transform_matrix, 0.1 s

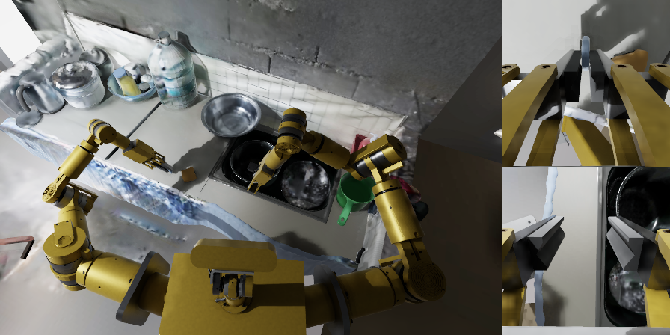R 378 -18 386, 22 24 -94, 93 -34 13, 44. L 540 387 189, 11 -46 -88, 21 -86 47, 8. Camera -154 -31 1330, 54 2 -84, 6 -100 1
right matrix: 0.288 0.932 0.221 0.378 0.909 -0.339 0.243 -0.018 0.301 0.131 -0.944 0.386; gripper: 0.044
left matrix: 0.971 0.212 0.112 0.540 0.240 -0.856 -0.458 0.387 -0.001 0.472 -0.882 0.189; gripper: 0.008

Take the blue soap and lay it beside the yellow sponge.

right matrix: 0.288 0.932 0.221 0.378 0.909 -0.339 0.243 -0.018 0.301 0.131 -0.945 0.385
left matrix: 0.973 0.207 0.104 0.539 0.232 -0.859 -0.456 0.388 -0.005 0.468 -0.884 0.179; gripper: 0.000
